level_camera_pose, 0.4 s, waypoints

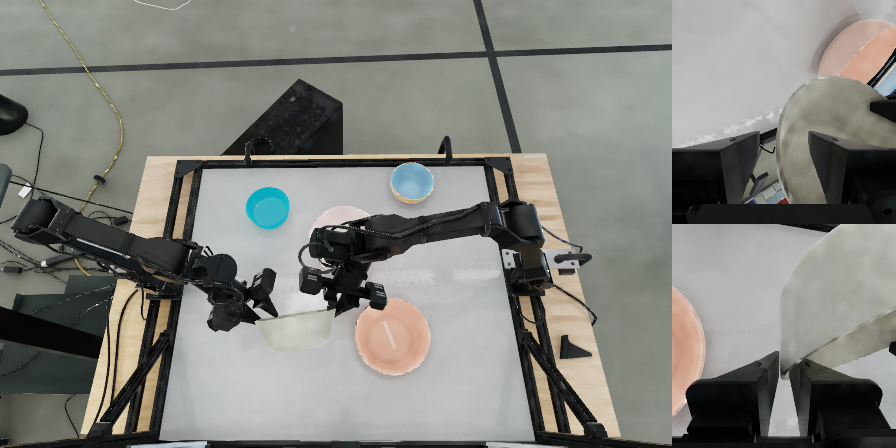R -26 859 188, -37 75 -55, -92 -37 12, 6. L -167 872 184, 66 64 -38, 75 -58 32, 39. Camera 1016, -2 91 42, 100 2 0
R493715297463575445408463512006 L458718296566564462575442532039

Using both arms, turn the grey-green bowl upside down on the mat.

R494715297463575445408463512000 L460720293566565462575442533038
